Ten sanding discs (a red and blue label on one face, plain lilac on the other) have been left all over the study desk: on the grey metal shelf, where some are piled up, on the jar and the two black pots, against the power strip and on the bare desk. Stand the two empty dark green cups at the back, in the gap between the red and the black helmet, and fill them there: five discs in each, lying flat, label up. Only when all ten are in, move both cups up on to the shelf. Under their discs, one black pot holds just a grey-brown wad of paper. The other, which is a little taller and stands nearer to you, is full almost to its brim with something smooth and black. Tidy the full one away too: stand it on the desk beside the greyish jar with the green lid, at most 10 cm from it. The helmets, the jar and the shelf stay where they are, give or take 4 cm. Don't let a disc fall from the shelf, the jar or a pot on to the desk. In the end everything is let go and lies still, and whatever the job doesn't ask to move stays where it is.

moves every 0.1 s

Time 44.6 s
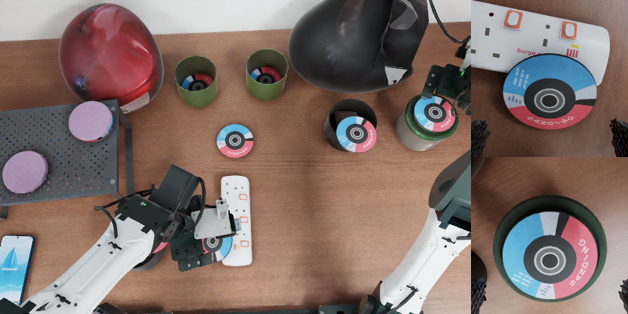C569 R611692353507598516592500461091 L481711284536593500520492402091

hold
hold
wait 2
R503510511 L512504502499500499500
R505517520 L521508503
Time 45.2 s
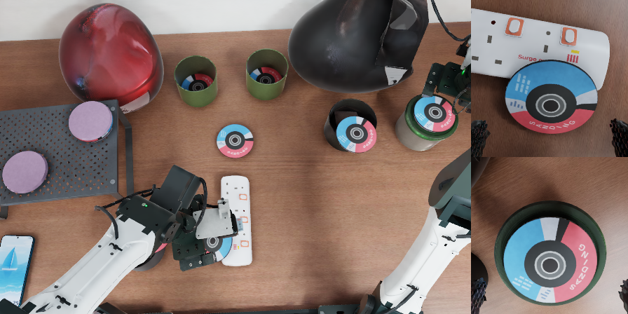C569 R612692356507598517592500461091 L483711284538593501517494402091

R505522523 L524511503497499500500
R501518516 L516510503495496501500
R499513510 L513510505497495501500
R498509505 L512510508499496500500
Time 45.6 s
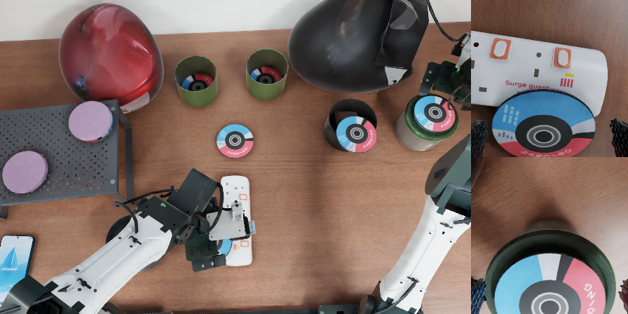C569 R614699360507599516592500461091 L488715284538592499516492402091

R498510504 L511511507499496501500
R497513500 L507512505498496502500
R496512498 L504510504498496502500
R495508496 L499509503498496502500
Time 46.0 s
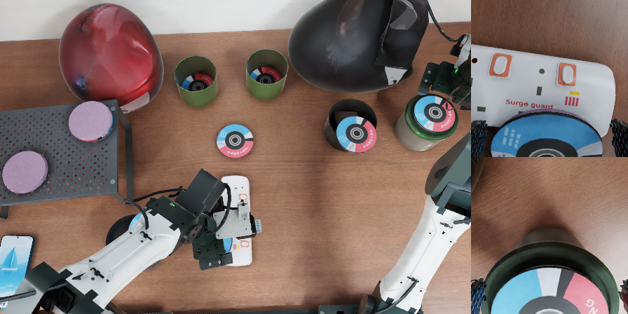C569 R614702361507598517592500461091 L491717285539592499517492402091

R493506493 L494509502499496502500
R492503490 L491510501498496502500
R493495491 L489510500498496503500
R493493492 L491508502499497502500
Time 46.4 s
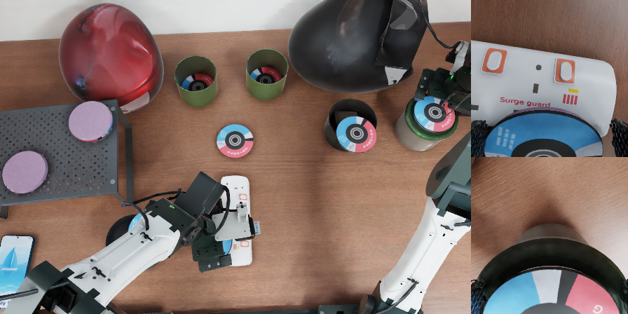C569 R613705359506599515592501461091 L490719284539592498517491402091

R495493494 L492506503499497502500
R496492495 L494505503499497502500
R496493495 L495504504499497502500
R495492496 L495504503499497502500
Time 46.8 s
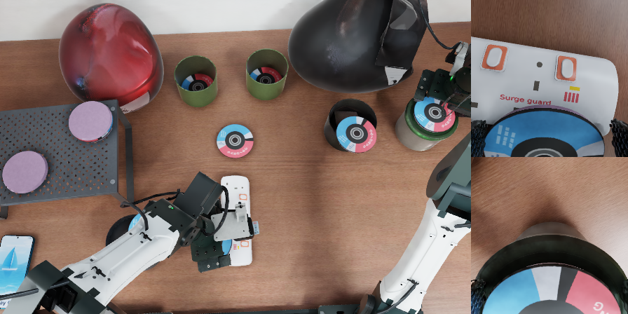C569 R613705359506599515592501461091 L490719284539592499518491402091

R495492496 L495504503499497502500
R497493497 L495504503
R497493499 L496504502
R498493501 L497503502
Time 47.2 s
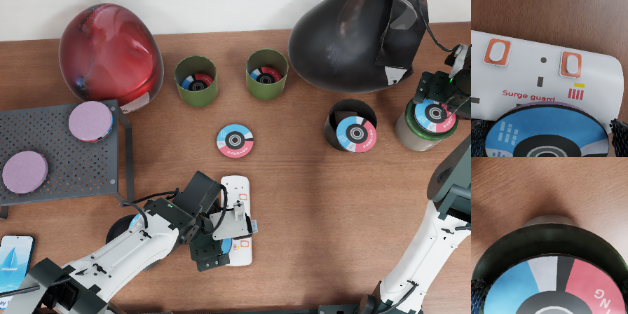C569 R612705357505599514592501460091 L489720284538593498519490402091

R499493502 L498502501
R499493502
R499494502
R499496502
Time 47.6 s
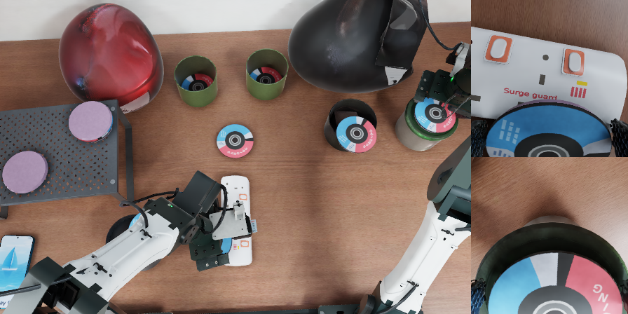C569 R612703358506599516592501460091 L489720285537593499519491402091

R499499502
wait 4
R503500499
R505500498
R505500498
R505500498
R505500498
R504500498
R504500498
R504500498
R503500499
R502500499
R502500499
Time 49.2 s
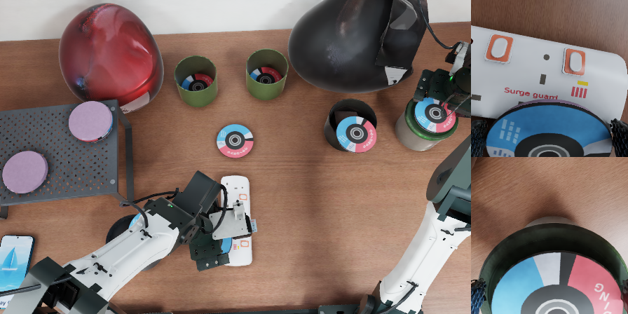C569 R612703358506599516592500461091 L489720285537593499520491402091

R502500499
R502500499
hold
hold
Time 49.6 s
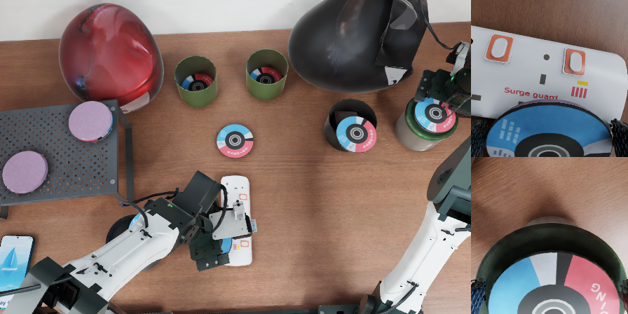C569 R612703358507599516592500461091 L489720285537593499520491402091

hold
hold
R500500500
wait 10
R500503500
R500506500
R500506500
R499505498
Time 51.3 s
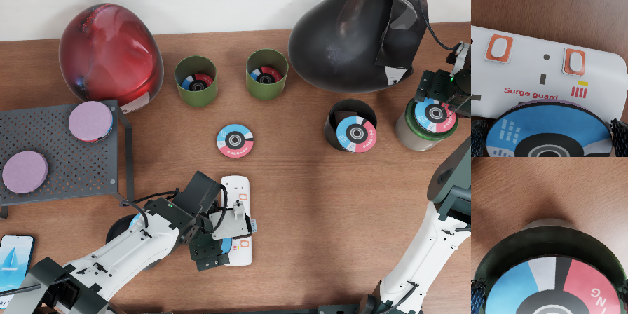C569 R613704358507598516592500461091 L489720285537593499520491402091

R499503499
R499503499
R500503499
R499503499
R500502499
hold
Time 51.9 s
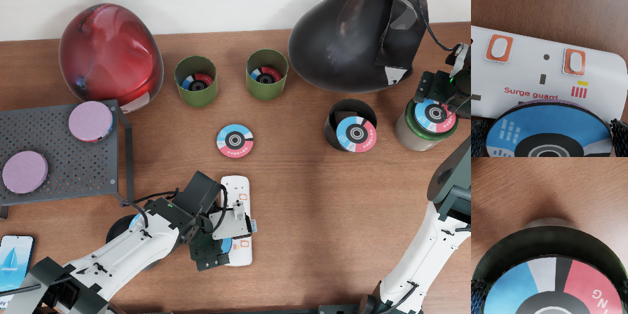C569 R613705358507599516592500461091 L489720285537593499520491402091

hold
hold
R500501499500500500481 L500500500500501500481
R500501500500500500481 L500500500500501500481
R500501499500500500485 L500499500500500500484
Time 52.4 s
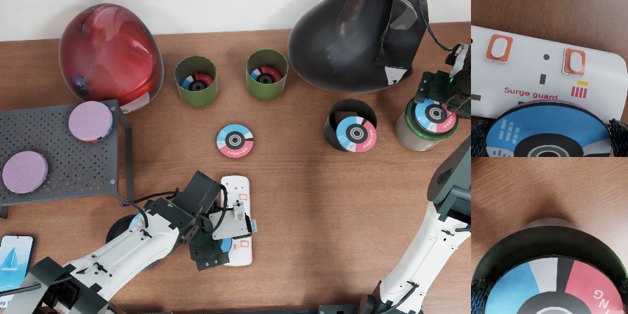C569 R613705358507598516592500461088 L489720285537593499520491402088

R500501499500500500485 L500499500500500500485
R500501499500500500485 L500499500500500500485
L500499501
hold
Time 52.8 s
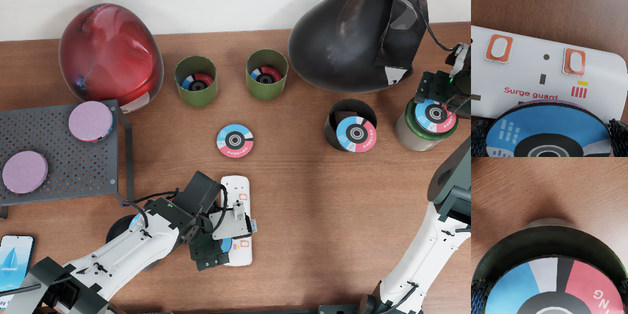C569 R613705358507598516592500461088 L489720285537593499520491402088

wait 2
R500493500 L497493500
R500485499 L494486500
R498475501501500499490 L493478503
R497466507505500498490 L497470509505501496490
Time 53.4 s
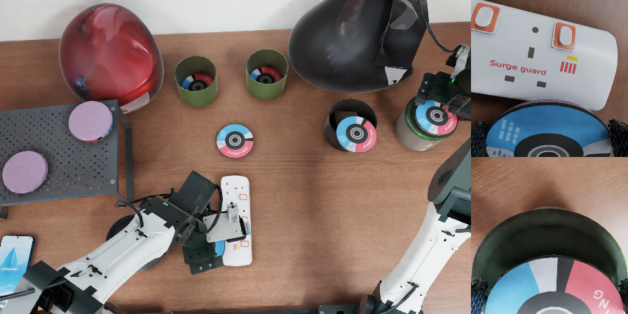C569 R612702355505599513592500461088 L484719282533594494522486404088

R489465503511503495490 L511464523508499494490
R481464497516506493490 L522463530508497493490
R469463487520510490490 L535458542507493493490
R460465483522512489490 L542457548505488493490
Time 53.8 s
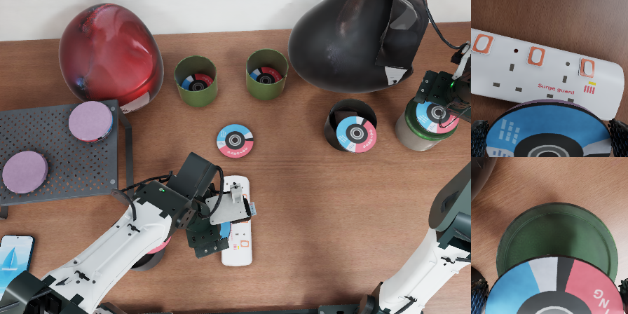C569 R607693353515594531590501456088 L490708293538592502526492404088

R443471486521509489490 L542458557504482493490
R434476490520506489490 L538459560504478493490
R427482503515498492490 L521464566505472493490
R426485511511493494490 L507468570506467493490
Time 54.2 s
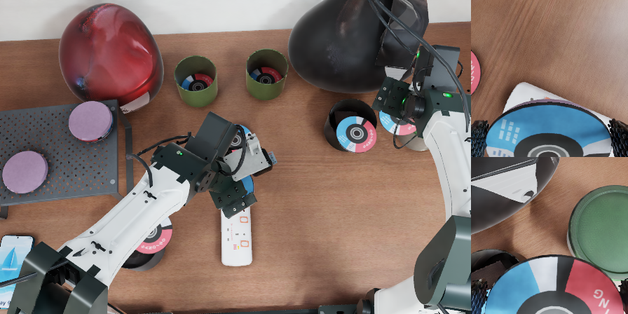C569 R584687351522583551591501459088 L500697312543589516545494411088

R428490521508488496490 L488476573507462494490
R426493525507484497490 L472481577508458494490
R425497529507481497490 L461486575508457495490
R424501532506479497490 L457488573509457495490
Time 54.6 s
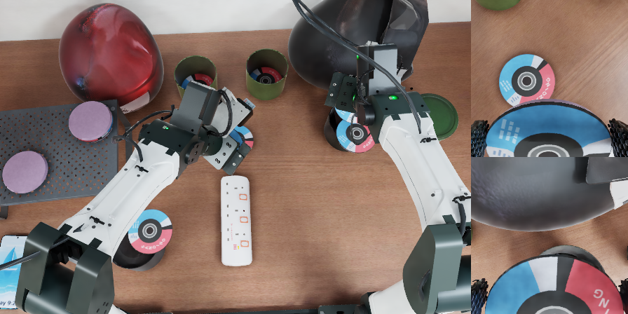C569 R559685358512578561598502478088 L492694336537584539576496436088

R422506534505477497490 L455488572510458496490
R421504537507475498490 L454488571510458497490
R420502537508474499490 L453487569511460498490
R421503535507473500490 L453487566512461499490
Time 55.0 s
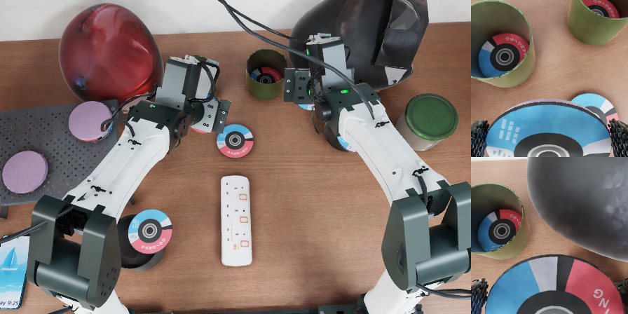C569 R536688368497574567600501504088 L478693357520579557595498470088

R434504527505477500490 L461487553510468500490
R446502521504482500490 L469487542509474500490
R464499515503488501490 L482486527508483500490
R476496511503493501490 L490485517507489500490
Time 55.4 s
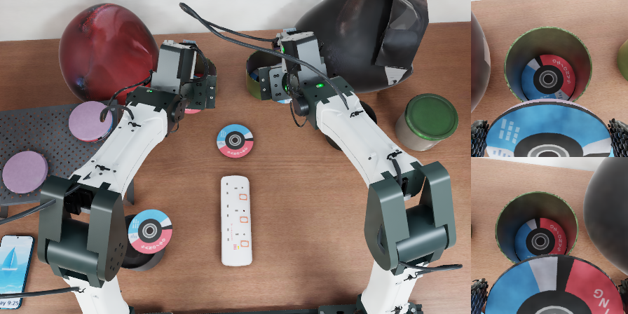C569 R523690372486573567598500520088 L470694367506577564600499492088

R483495509503496501490 L495486511506493500490
R485495508503497501490 L497486510505495500490
R485496508502497501490 L498486510505496500490
R485496507502497501490 L498486510505497500490
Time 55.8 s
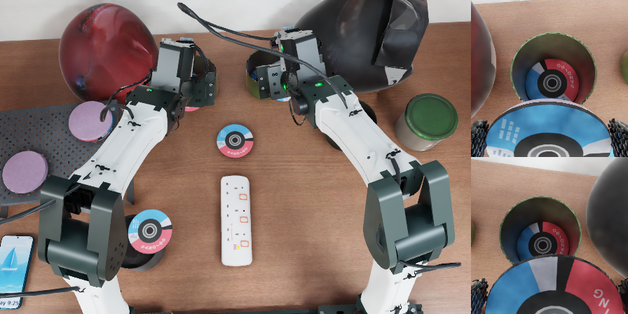C569 R522690374485572568598500521088 L469692369504576565600499495088

R488498505 L499489507504498500490
R493499503 L499494504
R497499502 L500497502
R499499502 L500498501
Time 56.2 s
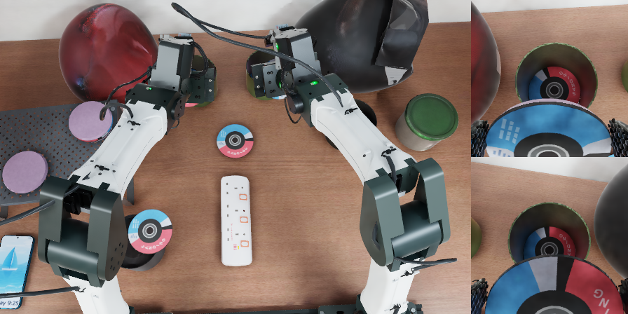C569 R520689374484571569597500523088 L468691370503574567600499497088

hold
hold
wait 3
R497500510503500501490 L502500510
R495500519507500502490 L504500519
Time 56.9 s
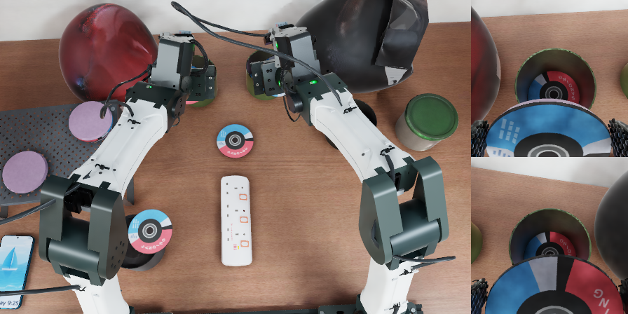C569 R519689377483568571597500523088 L469689372503573568600499497088

R495503527509501502490 L505501528
R497505529508501502490 L504505529499500501490
R497506530509501502490 L503507530
R498505531509501502490 L502507530
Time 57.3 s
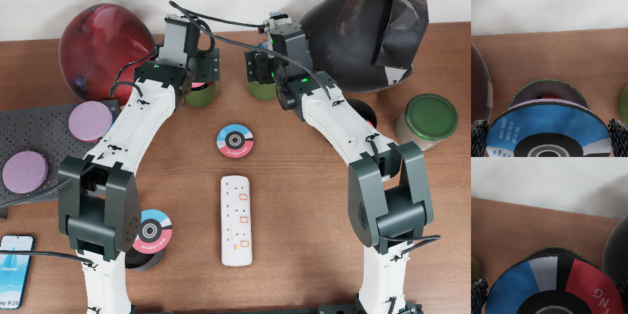C569 R515689388480558579597501524088 L471690383503572569600499497088

R501513523507502501490 L501515522
R503521516504502500490 L500524514
R506528506 L500530503499501501490
R509530500 L501530498
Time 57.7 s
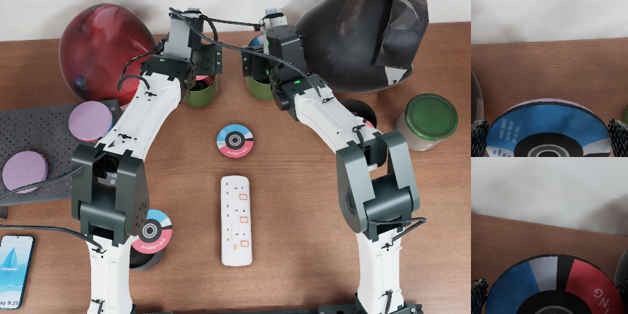C569 R513693394478551583597502524088 L472694389503570571600498498088

R511529495498502498490 L500531492497501501490
R512528493497502498490 L500530489495501502490
R511529492496502498490 L500526490496501502490
R510527491496502498490 L500525490496501502490
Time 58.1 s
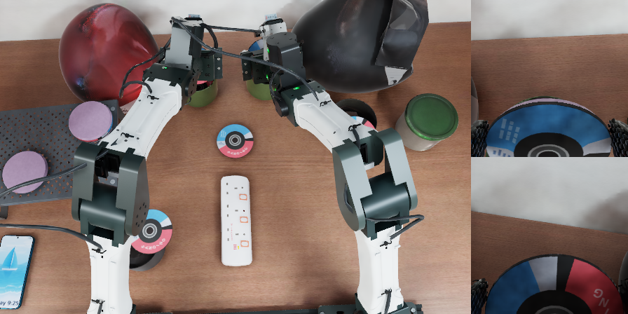C569 R513697393478550584597502524088 L472698389503570571600498498088

R510526491496502498490 L500525489496501502490
R509525491496502498490 L500524489496501502490
R508525491496502498490 L500523489496501502490
R508525491496501498490 L501522489496501502490
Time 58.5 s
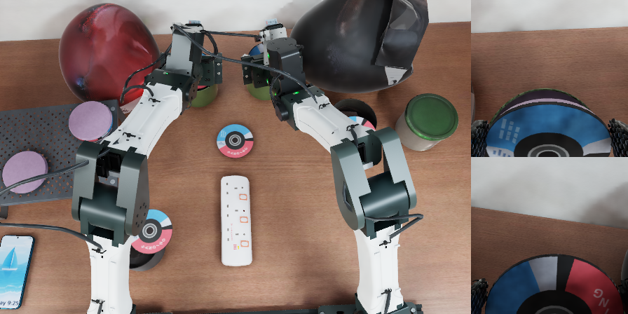C569 R513700393478550584597502524088 L472702388503570571600498498088

R508523491496501498490 L501520490496501502490
R507521491495501498490 L501517491496502502490
R507520492495502498490 L501515491496502502490
R507519492495502498490 L501515491496501502490
R507519492495502498490 L501515492496501502490
